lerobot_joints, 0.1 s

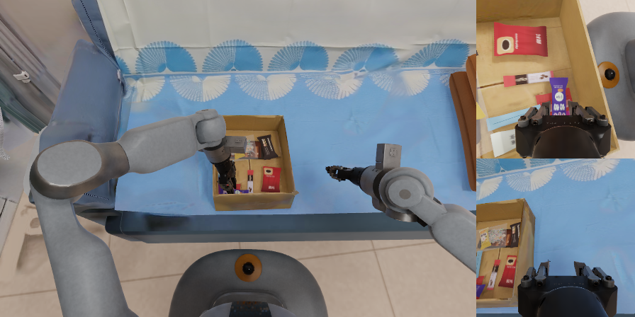R joints -136 -9 96 124 139 -32 48, 463 -267 176, 49 18 -85, 0 -98 -21, 45. L joints 143 68 -83 -79 -56 28 62, 434 46 52, -31 -20 -93, -95 16 28, 33. Camera 147 7 966, 41 2 -91, 1 -100 -2
{"right_j1.pos": -136.4, "right_j2.pos": -9.0, "right_j3.pos": 96.2, "right_j4.pos": 123.6, "right_j5.pos": 139.0, "right_j6.pos": -32.0, "right_j7.pos": 47.9, "right_grip.pos": 44, "left_j1.pos": 143.4, "left_j2.pos": 67.9, "left_j3.pos": -82.7, "left_j4.pos": -79.4, "left_j5.pos": -55.8, "left_j6.pos": 27.7, "left_j7.pos": 62.4, "left_grip.pos": 33}

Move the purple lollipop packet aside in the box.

{"right_j1.pos": -136.5, "right_j2.pos": -10.2, "right_j3.pos": 96.2, "right_j4.pos": 124.0, "right_j5.pos": 139.9, "right_j6.pos": -30.4, "right_j7.pos": 48.9, "right_grip.pos": 39, "left_j1.pos": 143.3, "left_j2.pos": 68.1, "left_j3.pos": -82.3, "left_j4.pos": -78.8, "left_j5.pos": -55.9, "left_j6.pos": 27.1, "left_j7.pos": 62.6, "left_grip.pos": 46}
